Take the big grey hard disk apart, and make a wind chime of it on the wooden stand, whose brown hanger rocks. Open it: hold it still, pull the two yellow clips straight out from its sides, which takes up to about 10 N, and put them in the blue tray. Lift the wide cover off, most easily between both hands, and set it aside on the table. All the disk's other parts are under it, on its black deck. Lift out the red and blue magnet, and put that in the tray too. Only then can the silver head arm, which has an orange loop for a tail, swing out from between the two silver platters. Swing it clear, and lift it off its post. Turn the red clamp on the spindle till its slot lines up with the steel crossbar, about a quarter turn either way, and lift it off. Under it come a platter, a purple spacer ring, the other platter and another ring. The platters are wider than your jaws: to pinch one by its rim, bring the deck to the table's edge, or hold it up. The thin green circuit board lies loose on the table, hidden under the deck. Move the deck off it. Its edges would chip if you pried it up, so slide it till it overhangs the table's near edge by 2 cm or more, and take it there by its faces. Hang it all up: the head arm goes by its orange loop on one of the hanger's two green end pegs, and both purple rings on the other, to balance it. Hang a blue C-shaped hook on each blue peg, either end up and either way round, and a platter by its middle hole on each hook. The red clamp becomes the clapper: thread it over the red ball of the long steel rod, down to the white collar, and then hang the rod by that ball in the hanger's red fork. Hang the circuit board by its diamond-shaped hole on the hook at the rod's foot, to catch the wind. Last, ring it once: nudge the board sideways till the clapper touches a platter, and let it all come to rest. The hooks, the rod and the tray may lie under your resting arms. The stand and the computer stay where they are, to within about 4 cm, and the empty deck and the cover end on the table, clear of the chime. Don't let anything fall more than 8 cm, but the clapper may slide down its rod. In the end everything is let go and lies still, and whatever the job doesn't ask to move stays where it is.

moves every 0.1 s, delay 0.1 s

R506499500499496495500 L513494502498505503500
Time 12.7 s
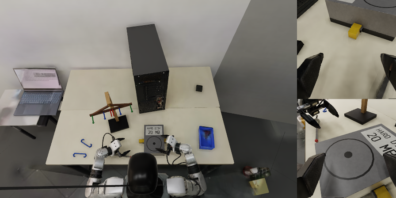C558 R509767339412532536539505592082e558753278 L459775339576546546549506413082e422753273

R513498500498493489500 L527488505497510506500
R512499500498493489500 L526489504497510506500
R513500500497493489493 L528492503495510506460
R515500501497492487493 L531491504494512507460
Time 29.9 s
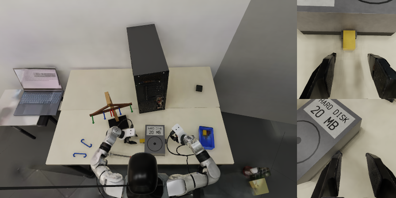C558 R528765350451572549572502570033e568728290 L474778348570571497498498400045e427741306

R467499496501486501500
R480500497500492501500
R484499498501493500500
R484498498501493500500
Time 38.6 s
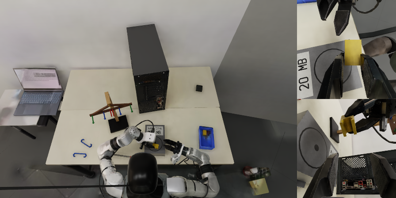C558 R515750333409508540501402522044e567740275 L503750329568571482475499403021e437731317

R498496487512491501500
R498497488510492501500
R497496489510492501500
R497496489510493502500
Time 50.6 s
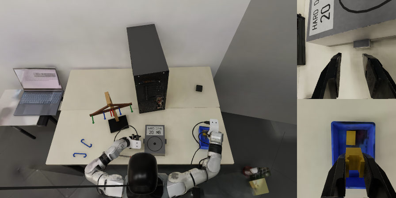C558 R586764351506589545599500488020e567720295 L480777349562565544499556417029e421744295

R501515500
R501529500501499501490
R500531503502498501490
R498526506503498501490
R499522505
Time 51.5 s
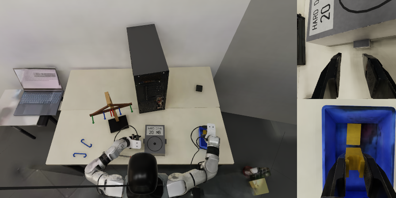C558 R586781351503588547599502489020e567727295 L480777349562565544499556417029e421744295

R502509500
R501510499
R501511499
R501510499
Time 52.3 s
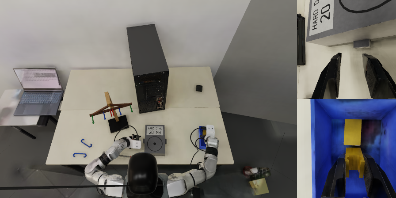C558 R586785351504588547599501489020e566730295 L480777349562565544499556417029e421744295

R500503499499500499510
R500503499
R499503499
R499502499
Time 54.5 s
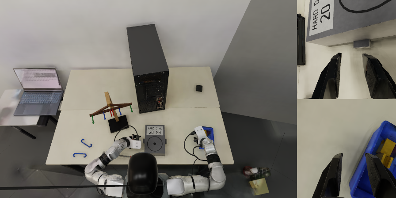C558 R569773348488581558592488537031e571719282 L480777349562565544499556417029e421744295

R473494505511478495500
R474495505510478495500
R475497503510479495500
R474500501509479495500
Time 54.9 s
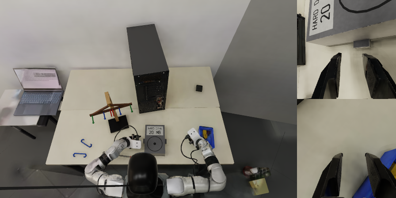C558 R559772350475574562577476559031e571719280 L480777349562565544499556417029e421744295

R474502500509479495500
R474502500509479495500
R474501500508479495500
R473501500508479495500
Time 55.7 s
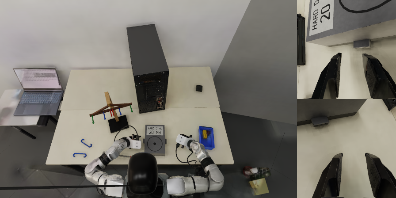C558 R541775349454567558539457581031e571725281 L480777349562565544499556417029e421744295

R485501499505487497500
R486502499505488497500
R486501500505488497500
R485501500505487497500
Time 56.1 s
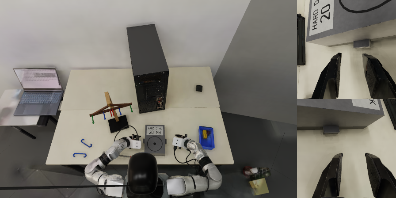C558 R534776349445565553520449584031e570729283 L480777349562565544499556417029e421744295

R492500500503492498500
R493500500503494498500
R492500500503494499500
R490500500503493499500
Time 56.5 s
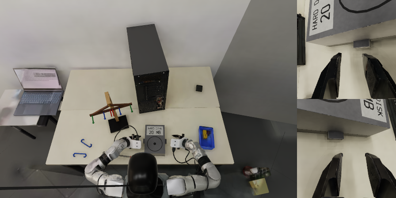C558 R531777349443565550511446583031e569731285 L480777349562565544499556417029e421744295

R491499500503493499500
R492499500503493499500
R492499500503493499500
R495499501502496499500
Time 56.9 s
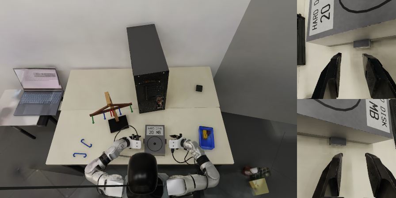C558 R528777348439564547503443582031e569732286 L480777349562565544499556417029e421744295

R498499501
R499498501
R499498501
R499497501
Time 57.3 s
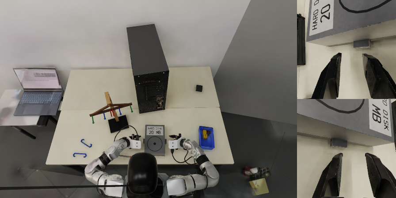C558 R527777348439565546501443582031e568733286 L480777349562565544499556417029e421744295

R499497501
R499498501
R500498502
R500498502
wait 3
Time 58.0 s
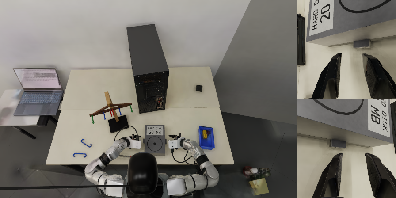C558 R527777349439565546501442582031e568733286 L480777349562565544499556417029e421744295

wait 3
R494503497 L507501500501500500500
R489506496500501500500 L512502499502500500500
R486507494 L514502500503500501500
R489508494499501499500 L510500501503500501500
R491506495 L509499501
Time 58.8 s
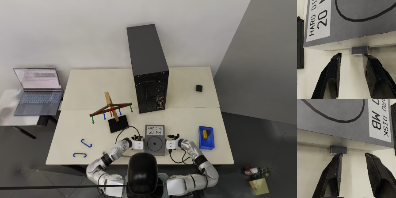C558 R524778348440564548502442581031e568734286 L484778348562565545499557418029e423746296

R491505496 L509499501
R492503497 L509498501
R491502498 L508499501
R491502498 L508498501
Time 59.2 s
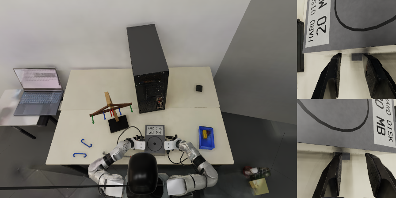C558 R521779348440565548503442582031e568735287 L486779348562565545499557418029e424747297

R491502498 L509498501
R492502497 L508497500
R493501496 L508496498502502499500
R493500496 L508496498502503499500
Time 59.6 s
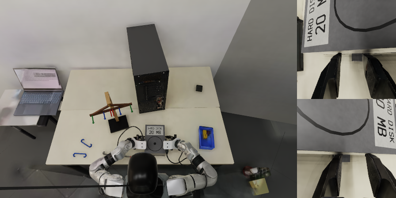C558 R521779348442566549503443582031e567735287 L486779349560566546500557418029e425747298

R493500496 L508495498502503498500
R493500496 L508496498502503498500
R493500496 L508495498502503498500
R493500496 L507496498502503498500
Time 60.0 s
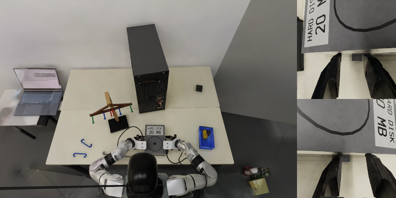C558 R521779348443566549503442582031e567735287 L486779349559566546500558418029e425747298

R493499496 L507496498
R493499496 L507496498
R494488496 L507485498
R494477496 L507474498
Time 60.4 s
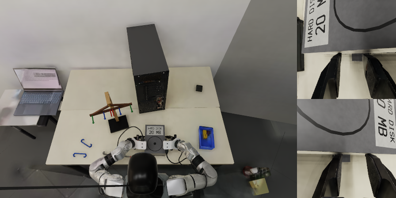C558 R521779348443566548502442582031e568734287 L486779349559566546499558419029e425746298

R493467497 L507464499
R494464499 L507462499
R493464498500498503500 L506463499
R493464498500498503500 L506463498
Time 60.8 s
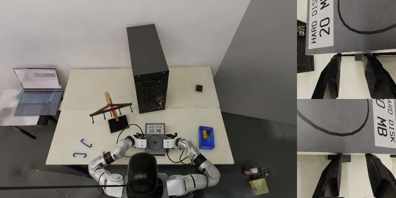C558 R521769348444567548502443582031e569728286 L487768349560565546499558419029e425744302

R506471494500499503500 L519470496
R520478490500499503500 L533478493500502498500
R529485487500499503500 L541489491500503499500
R527485490503498505500 L540496491
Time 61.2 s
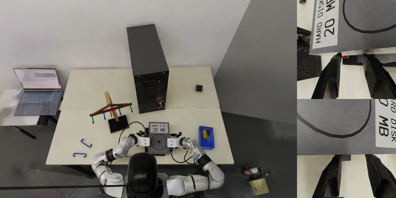C558 R531764344447570548504446584031e571720282 L496760347562565544498557418029e431742308

R518486494504497506500 L530498494
R519486496505497506500 L531498496502501500500
R523486495505498505500 L535497496503502500500
R522488495504499503500 L533496496503502499500
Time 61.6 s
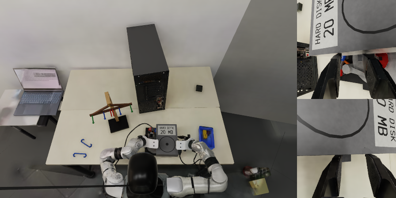C558 R541764341446569549506446584031e570712279 L506760344562566542496557418029e440742313

R521487495504498504500 L531497498503501500500
R524488495504499505500 L535497497
R524492494503499504500 L534497495502503499500
R524496493503499503500 L534502494502503499500
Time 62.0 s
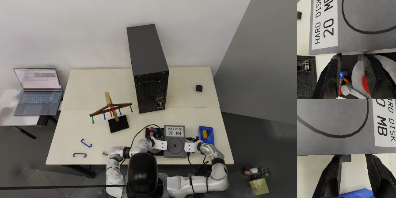C558 R553763338447568551508444583031e570709279 L519761342562566542495557418029e452742316

R527501491503499503500 L537505493502503499500
R524502494 L534503493502504499500
R514512497503498501500e504533492 L524514495502503499500
R507522498502498500500 L518523495503504498500
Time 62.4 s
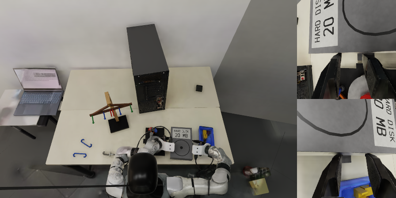C558 R561766336445566552510444582031e571717276 L527765341561567542494557418029e459744315

R505520498 L516519495503504498500
R504517500 L514515494503505497500
R501518499 L512514494502505497500
R499519499 L510515494501504497500
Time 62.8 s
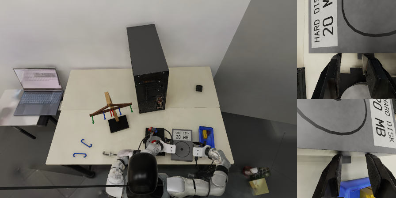C558 R562773336446566552509443582031e571726276 L528773341561566543494558419029e460748312

R499515498 L511511494502504498500
R499510499 L510506494502504498500
R499508499 L510504494502504497500
R499507499 L510503494501504497500
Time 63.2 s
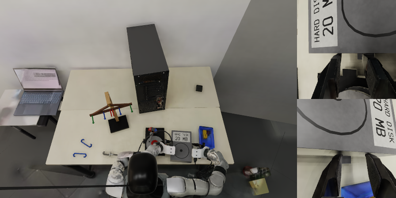C558 R562780336446566552509443582031e570731277 L528779341561566543494558419029e459750310

R498506499 L510503494501504497500
R497507498 L509504494501504498500
R497508498 L509505494501504498500
R497508497 L508505493500504498500
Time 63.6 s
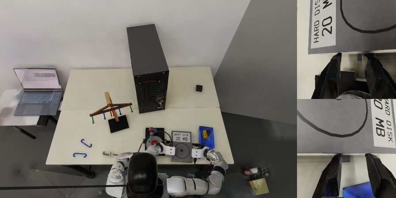C558 R563782336447566553510442581031e570734278 L529781341562565543494559420029e459751309

R496506496 L508503493500503498500
R496505495 L508500492500503498500
R496504495 L508499493500503499500
R496503495 L509498493500503499500
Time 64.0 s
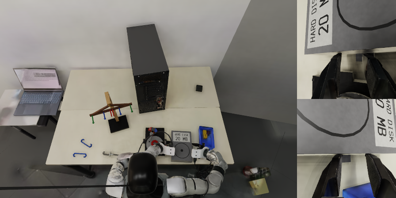C558 R563783337446565554510442581031e569735279 L528783341562565544494559420029e459752309

R496503495 L508498493500503499500
R496503495 L508497492500504498500
R496503495 L509497492500504498500
R496503495 L509497492500504498500
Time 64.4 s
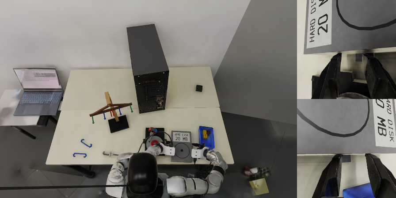C558 R563783337446565554510442581031e569735279 L528783341562565544494559420029e459752309

R496503495 L509497492500504498500
R496503495 L508497492500504498500
R505502494 L502487490500505498500
R514502493 L495477487500507497500
R516480496 L484462487501505494500
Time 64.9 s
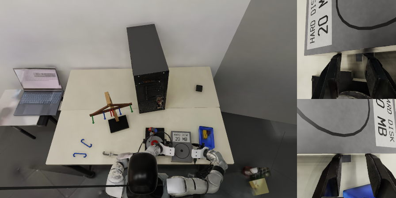C558 R562783336443564551507442581031e569734279 L528780339565564541491559420029e456751309

R517460497498502500500 L474455492502501493500
R501460507495502501500 L465466494503498492500
R485469522496503504500 L463479493503498491500
R480479525494504503500 L461487493503497490500
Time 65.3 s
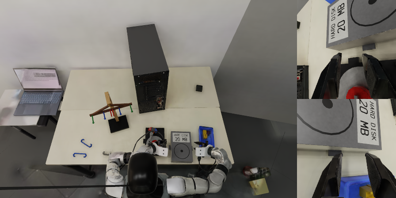C558 R563771338442565549507444583031e570729280 L516769337570558542497562421029e445750308

R489488515494504501500 L477488496503499492500
R489490515493505501500 L477489497503499493500
R486490518492505501500 L470491497502498492500
R481487523491504502500 L460493496501496491500
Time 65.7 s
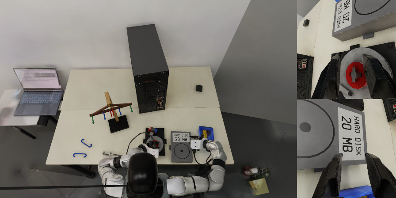C558 R556766345441567546509449586031e570726283 L505767336573550546505563423029e432751300

R490493514493504501500 L476491497501498492500
R488496513491505501500 L477490498500498493500
R483496515490505501500 L470494498498497493500
R477492521489504502500 L460497498497496492500
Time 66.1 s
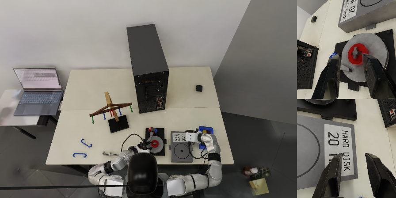C558 R548761352440568542512456589031e569726288 L494765334576544549514562423029e422749289

R488500511490504501500 L474495499498498493500
R486503510489504500500 L473495503496496494500
R479503511487505500500 L468499503491495495500
R472501515486504501500 L460503503488494495500
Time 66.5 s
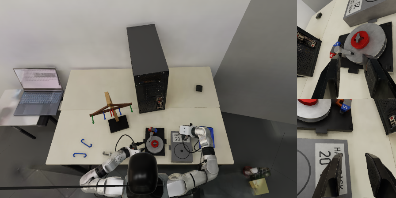C558 R538760358438570535513466593031e566727295 L483764334577541550521557420029e416744280

R473508509484505501500 L468501505487493496500
R472513506483505500500 L473501507486493498500
R475514504484505500500 L478503506485493500500
R474517502485505499500 L481506506484493502500
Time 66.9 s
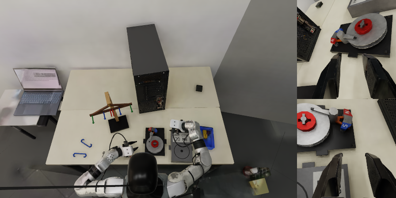C558 R526762361436573524515481597031e561729304 L475763336576543549528546416029e413739277

R474520500486506498500 L485506506484493504500
R473520500487506497500 L487506506484493504500
R472515506491507495500 L490507505483493505500
R474511511494508494500 L493505504484494505500
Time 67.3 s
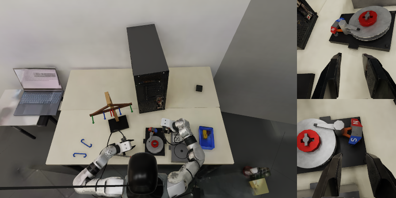C558 R512768360438577513518498598031e553731311 L471763339571554545533532411029e412736281

R480509513496509493500 L494506503485494506500
R487508511497508494500 L493508500486495505500
R497504508498506495500 L495507502484493507500
R503502505499504497500 L497505505481492509500
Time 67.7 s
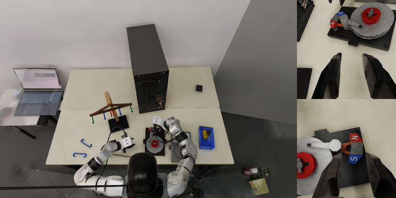C558 R505771363442581513524501597031e547731316 L472762340566563540535522409029e414734289

R505500503500503498500 L498505506479490511500
R504499503 L496509503479490510500
R503499502 L495509501481491509500
R503499503 L493508501487493507500
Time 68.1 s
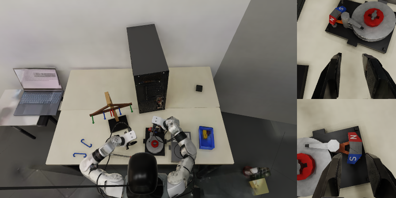C558 R505771363443581514525502597031e546731316 L474761343557575533538511408029e418733300

R503499503 L494506502489494506500
R503499502 L495504503489494506500
L498500505489493507500
L497501504488493507500
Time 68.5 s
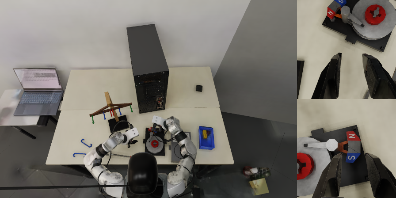C558 R506771364444582514527501596031e546731316 L475761344551582527541504409029e422731306

L495503502491494505500e506488510
L493504500494495503500e500491502
L494503499496497501500
L496501500
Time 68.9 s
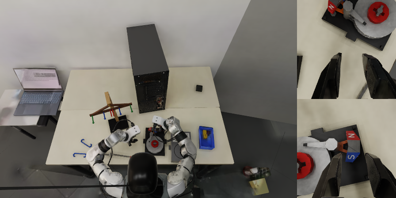C558 R506771364444582515527501596031e546731316 L475762344545586522545499411029e425728310

L496500501
L496500502
L497499501
L498499501
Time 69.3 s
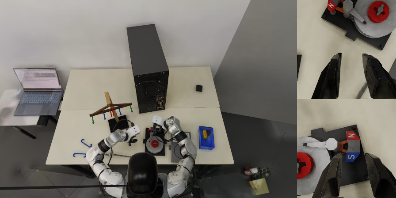C558 R506771364444582515527501596031e546731316 L474762345545587522546499411029e425728310

hold
hold
hold
hold
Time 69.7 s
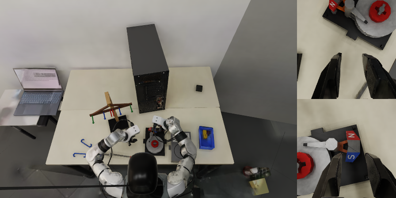C558 R506771364444582515527501596031e546731316 L474762345545587522547498412029e425727310

R495510502
R490520503501500498500
R489524503
R492523502
R493520502
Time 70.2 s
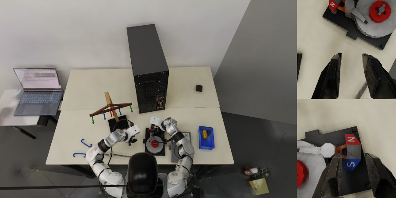C558 R503776365445582516527499596031e543733317 L474762345545587522547498412029e425727310

R493518501
R496513500
R499508499
R499505499
